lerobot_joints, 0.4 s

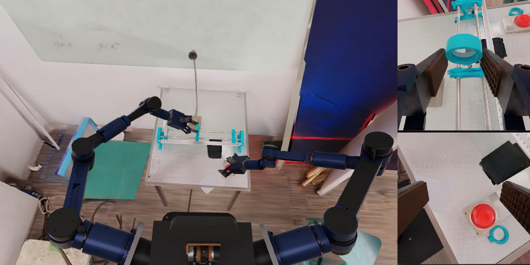R joints -14 39 -109 67 33 25, 403 -121 128, 31 47 -82, 84 -54 1, 74. L joints 6 72 -43 -148 48 84, 610 32 169, 8 -73 -68, -99 4 -16, 39. Camera -89 18 1334, 50 0 -87, 1 -100 1
{"right_j1.pos": -14.4, "right_j2.pos": 39.0, "right_j3.pos": -109.1, "right_j4.pos": 67.4, "right_j5.pos": 33.2, "right_j6.pos": 25.2, "right_grip.pos": 98, "left_j1.pos": 6.1, "left_j2.pos": 71.8, "left_j3.pos": -42.5, "left_j4.pos": -148.2, "left_j5.pos": 48.3, "left_j6.pos": 84.2, "left_grip.pos": 51}

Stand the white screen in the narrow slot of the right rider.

{"right_j1.pos": -14.4, "right_j2.pos": 39.0, "right_j3.pos": -109.1, "right_j4.pos": 67.4, "right_j5.pos": 33.2, "right_j6.pos": 25.2, "right_grip.pos": 100, "left_j1.pos": 6.2, "left_j2.pos": 71.9, "left_j3.pos": -42.5, "left_j4.pos": -148.1, "left_j5.pos": 48.3, "left_j6.pos": 84.4, "left_grip.pos": 77}
